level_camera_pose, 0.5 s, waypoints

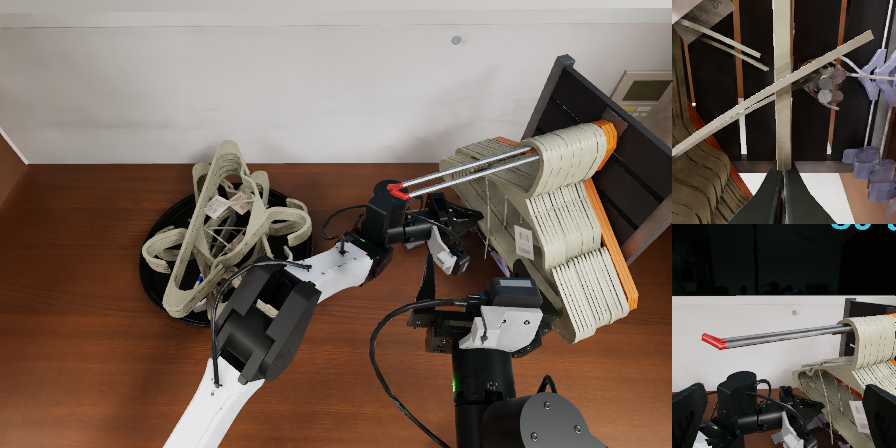R 148 415 249, 8 -14 99, 100 0 -8, 95. L 247 626 483, 98 3 19, -2 100 -4, 4. Camera 779, -1 80 60, 100 1 0
R537604312508486599600500492095 L562656371598503519498600496004

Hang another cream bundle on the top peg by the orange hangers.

L562655371598502519499600498000
